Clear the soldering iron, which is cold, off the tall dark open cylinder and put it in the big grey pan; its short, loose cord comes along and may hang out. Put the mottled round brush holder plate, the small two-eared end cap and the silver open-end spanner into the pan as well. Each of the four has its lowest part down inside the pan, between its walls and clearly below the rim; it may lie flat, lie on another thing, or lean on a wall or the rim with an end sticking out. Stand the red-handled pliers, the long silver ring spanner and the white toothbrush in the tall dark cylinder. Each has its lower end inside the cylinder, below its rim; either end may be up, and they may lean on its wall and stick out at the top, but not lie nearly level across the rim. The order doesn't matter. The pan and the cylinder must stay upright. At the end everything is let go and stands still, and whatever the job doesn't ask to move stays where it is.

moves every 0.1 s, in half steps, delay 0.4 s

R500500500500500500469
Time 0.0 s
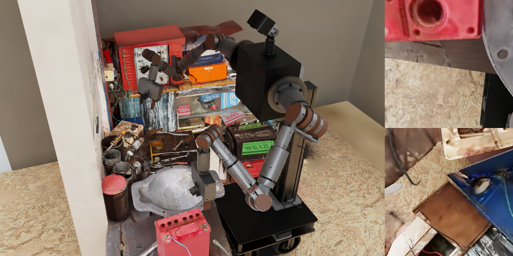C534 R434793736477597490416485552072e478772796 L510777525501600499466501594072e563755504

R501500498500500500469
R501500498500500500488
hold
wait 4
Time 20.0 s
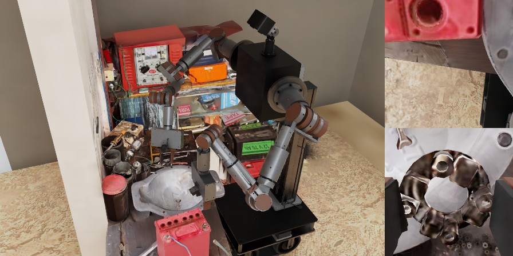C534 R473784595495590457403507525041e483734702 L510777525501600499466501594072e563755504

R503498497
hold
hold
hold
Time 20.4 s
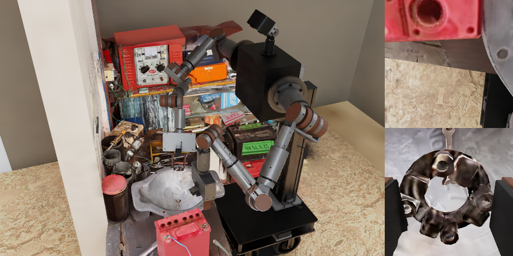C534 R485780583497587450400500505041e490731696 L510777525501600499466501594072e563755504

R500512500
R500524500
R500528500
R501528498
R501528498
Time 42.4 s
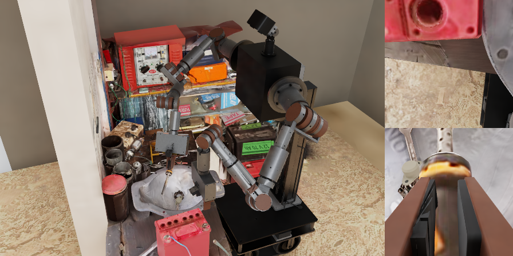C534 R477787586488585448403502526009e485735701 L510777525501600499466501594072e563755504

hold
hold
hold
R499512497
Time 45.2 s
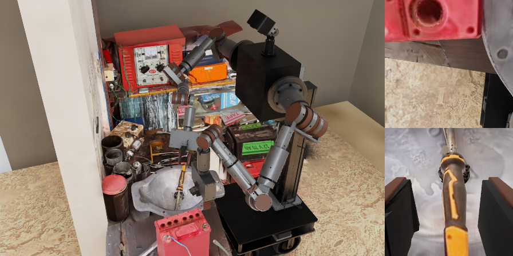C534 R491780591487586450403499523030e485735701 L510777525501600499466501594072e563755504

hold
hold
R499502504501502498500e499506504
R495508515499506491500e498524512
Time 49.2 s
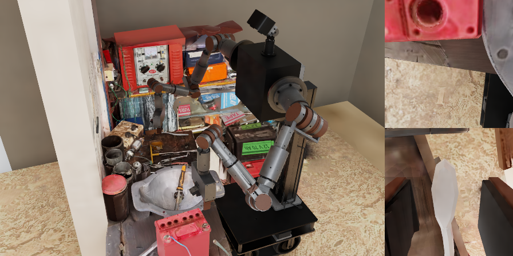C534 R452835733499600500514500599030e505793780 L510777525501600499466501594072e563755504

R500500500500500500493
R500500500500500500493
R500500500500500500493
R500488500
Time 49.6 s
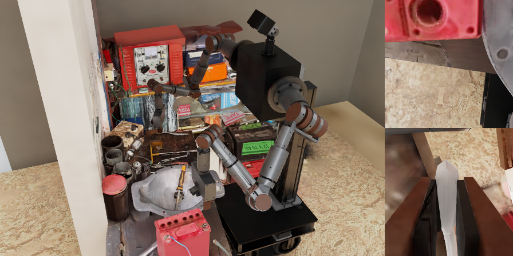C534 R452836733499600500514500599008e506793780 L510777525501600499466501594072e563755504

R500476500
R487444483
R476416466
R483446477e457480485
R494486494e483492505
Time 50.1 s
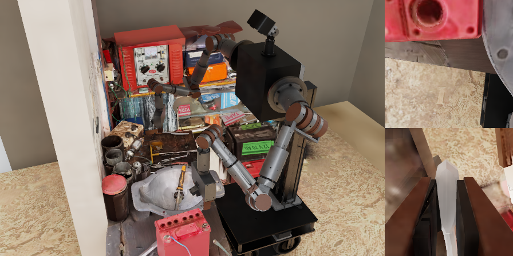C534 R453834733500600501513499599008e503793779 L510777525501600499466501594072e563755504

hold
hold
hold
R478470471498496516493
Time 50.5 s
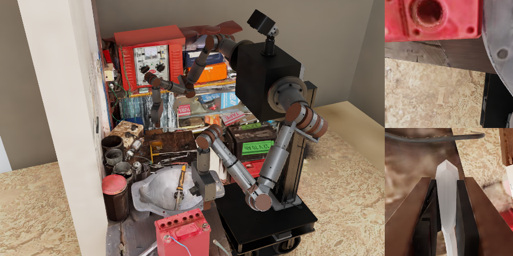C534 R450823728499600500513500599008e497790775 L510777525501600499466501594072e563755504

R457438442497492531493
R450428433496490535493
R450428431494490534493
R450426431496490535493e458472474
R451426434496490535493e457470476
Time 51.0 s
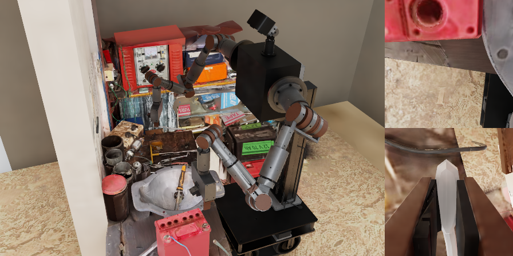C534 R447819725492600500512501599008e495789774 L510777525501600499466501594072e563755504

R451426434496490535493
R451426434497490533493
R454426433497490533493
R454426433496490535493
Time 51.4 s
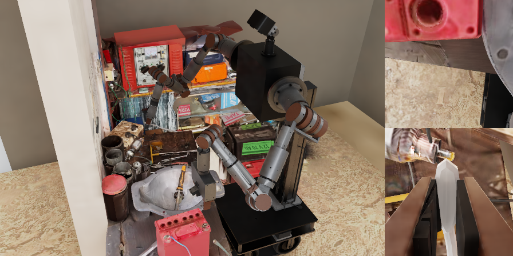C534 R436804710466594495503506600008e488784767 L510777525501600499466501594072e563755504

R454428433496490535493
R454428433496490535493e474470478
R454426433496490535493e473470482
R451426436496490535493
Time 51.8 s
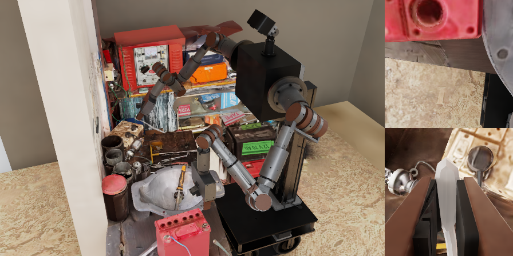C534 R425788696443582490494508599008e481779760 L510777525501600499466501594072e563755504

R453426434497490533493
R455428435497490533493
R454426433496490535493
R455428435497492533493
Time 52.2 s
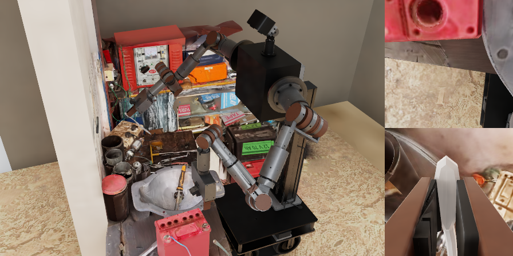C534 R415772681424563482484508598008e477773755 L510777525501600499466501594072e563755504

R455428435497490533493
R455428435497490533493
R470456453496494522493
R482486474498496512493
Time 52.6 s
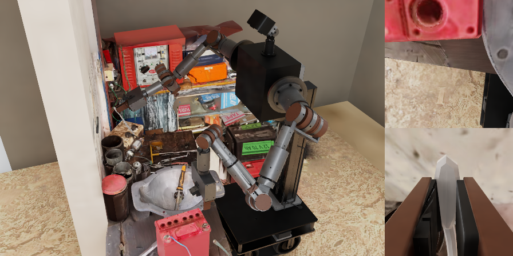C534 R404756667412541475475505597008e474769750 L510777525501600499466501594072e563755504

R484494479500498511493
R486494480500498511493
R487494478499496508493
R491508488
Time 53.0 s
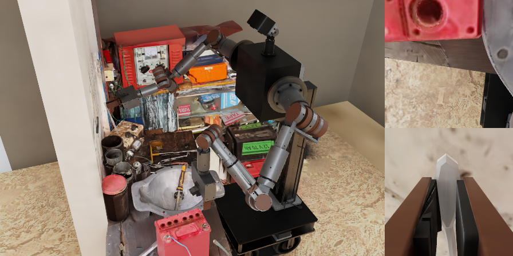C534 R396744655407522469468502595008e472765746 L510777525501600499466501594072e563755504

R498522499
R500526500
R500532500501500496493
R500530500
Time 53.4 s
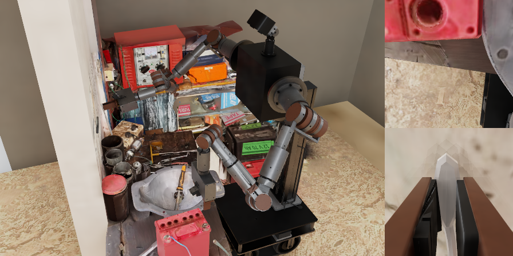C534 R393743651407515467466500594008e472765745 L510777525501600499466501594072e563755504

R500528500
R500528500
R500526500501500498493
R500526500
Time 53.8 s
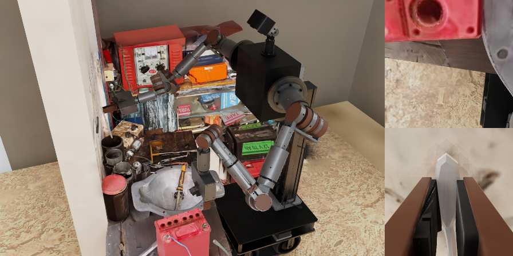C534 R393748651407516467466500594008e473767746 L510777525501600499466501594072e563755504

R500526500501500496493
R500528500
R498528499
R500530500
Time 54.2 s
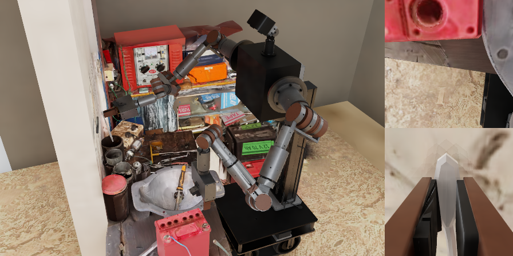C534 R392754651407517467466500594008e475769747 L510777525501600499466501594072e563755504

R500530500501500498493
R500530500501500496493
R500524500
R500526500
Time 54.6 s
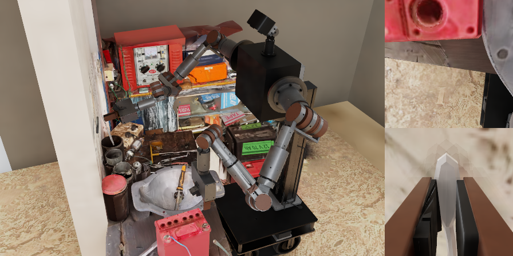C534 R392760651407519467466500594008e476771747 L510777525501600499466501594072e563755504

R500528500
R500528500501500498493
R500528500
R500528500
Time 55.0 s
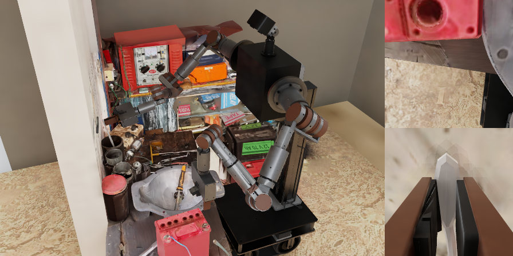C534 R392766651408520467466500594008e478772748 L510777525501600499466501594072e563755504

R500528500501502498493
R500528500
R501526498
R500526500
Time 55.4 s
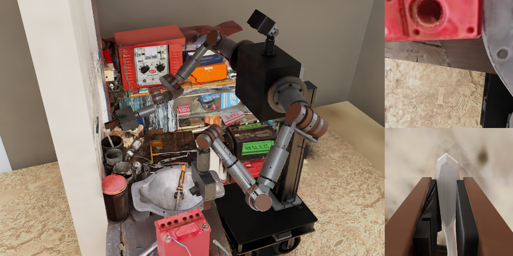C534 R392772651408521467466500594008e479774748 L510777525501600499466501594072e563755504

R502528501
R502528501
R500528500
R500528500
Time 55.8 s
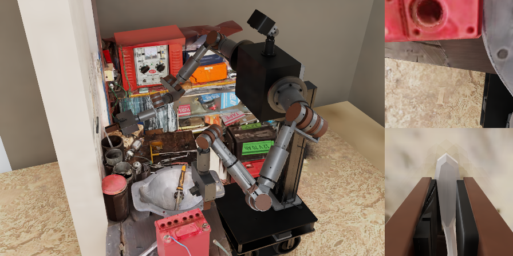C534 R392777651408521468467500594008e481775748 L510777525501600499466501594072e563755504

R500530500
R500528500
R502522501
R502516501
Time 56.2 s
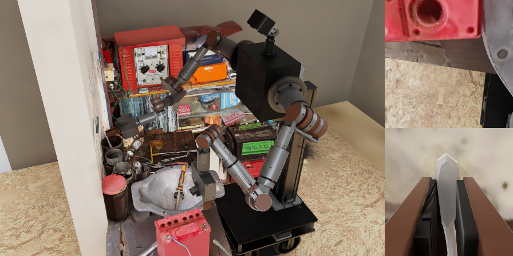C534 R392784651408521468467500594008e483777748 L510777525501600499466501594072e563755504

R500514500
R500508500501500498516
R500502500501500498516
R500500500500500500506
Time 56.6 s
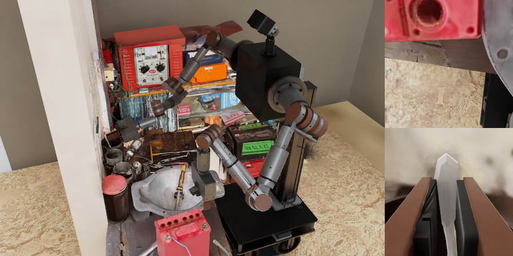C534 R392788651408521468467500594008e485778748 L510777525501600499466501594072e563755504

hold
hold
hold
R502494501
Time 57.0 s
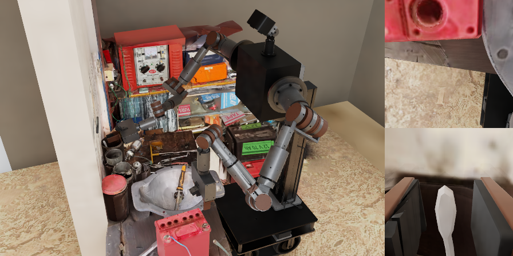C534 R392790651408522468467500594023e485779748 L510777525501600499466501594072e563755504

R504488501
R509476503
R515464505
R534448512503498491500
R553438519506498483500
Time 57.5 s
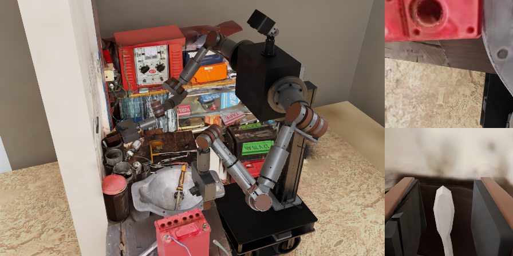C534 R393789651408522468467500594023e485778748 L510777525501600499466501594072e563755504

R561436520506500479500e486488497
R565450521508500471500e487484483
R567452520509498469500
R567448520510500472500
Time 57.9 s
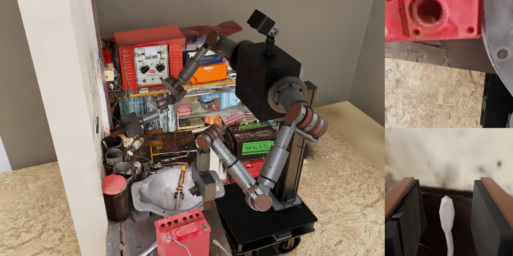C534 R399781653410528468466499594023e483777749 L510777525501600499466501594072e563755504

R535466510505500485500
R506488500
hold
hold
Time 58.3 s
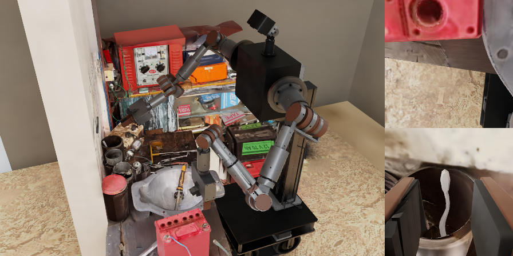C534 R413771659418550472467499594023e479774747 L510777525501600499466501594072e563755504

hold
R508520496502500494500e503502499
R529572491510498478500e506504494
R562630488517494457500e511506487
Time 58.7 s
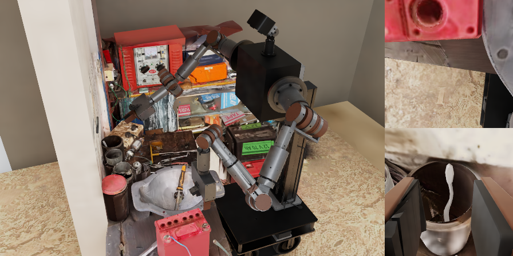C534 R416767659420553471466500594023e478771744 L510777525501600499466501594072e563755504

R595664489523492440500e514508484
R621672501528492434500e518506479
R638654511528492434500e518508479
R633620520525494441500e517506483
R610584520521496452500e514504486
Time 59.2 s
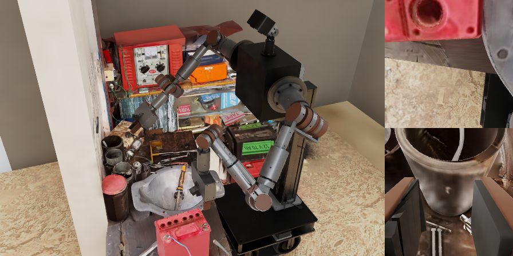C534 R425787658436573476463499593023e480772743 L510777525501600499466501594072e563755504

R568546512512496472500e508502490
R524516504503498491500e503502497
R504502501
hold
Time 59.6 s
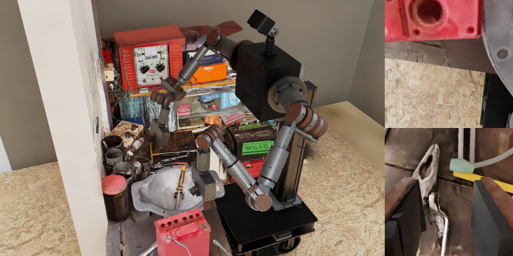C534 R453818660478597491458499591023e483773739 L510777525501600499466501594072e563755504

hold
hold
R501512503504500495500
R502524505506500489500
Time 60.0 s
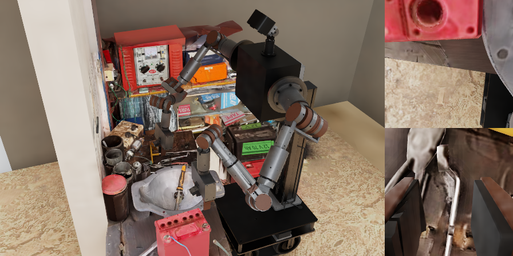C534 R460822661487599494456500590023e484774738 L510777525501600499466501594072e563755504

R503526503504502489500
R505526504506502489500
R505522504505500491500
R502522501
R501526503501500496500
R501528503
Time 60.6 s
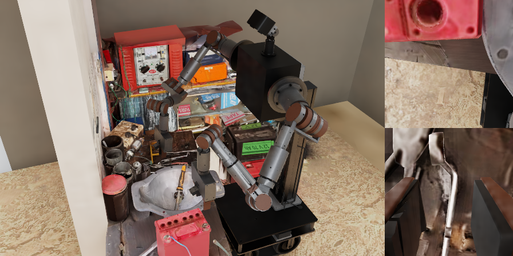C534 R461827663494600498457499590023e485774737 L510777525501600499466501594072e563755504

R501528503501500496500
R502518501
R500510500
R500510500
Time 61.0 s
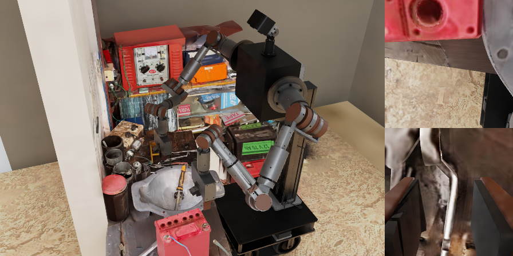C534 R461832663498600500457499590023e485774736 L510777525501600499466501594072e563755504

R502506501501500498477
R500500500501500498477
R500498500500500500494
R500500500500500500494
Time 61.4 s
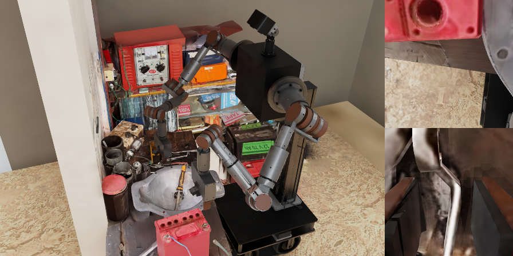C534 R461836663499600500457500590023e486774735 L510777525501600499466501594072e563755504

R500500500500500500494
R500488500
R500476500
R480446495
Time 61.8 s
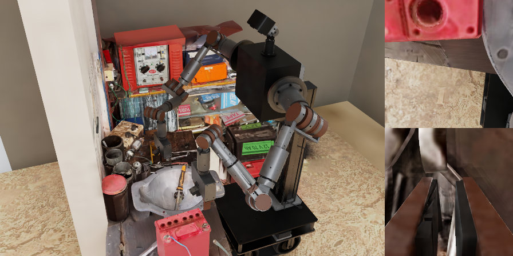C534 R461836663500600501457499590007e486774735 L510777525501600499466501594072e563755504

R458416492
R471446492
R491486495
hold
hold
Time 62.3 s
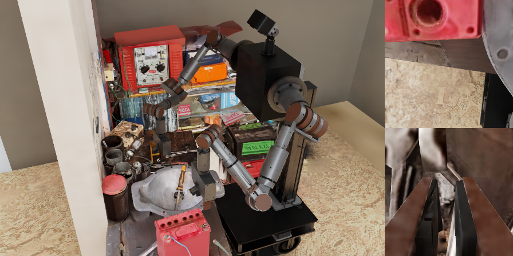C534 R458826662501600501457499590007e484771734 L510777525501600499466501594072e563755504

hold
R474468495495500515494
R450434486489502532494
R444424484485502535494
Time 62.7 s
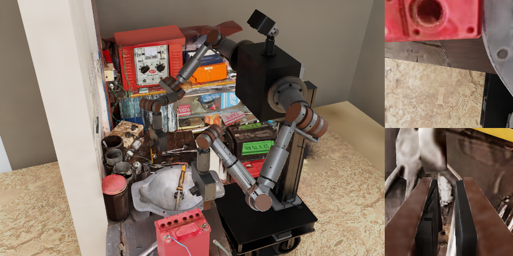C534 R456823661500600500457500590007e481768733 L510777525501600499466501594072e563755504

R443424486486502533494
R443424486486502533494
R444424484485502535494
R445424487485502535494
R445424487486502533494
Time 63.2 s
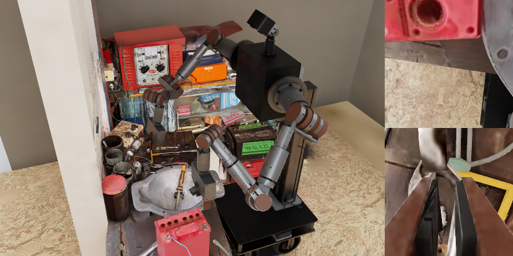C534 R447811659479598492458499591007e478767735 L510777525501600499466501594072e563755504

R443424486486502533494
R444424484486502533494
R445424487486502533494
R445424487485502535494
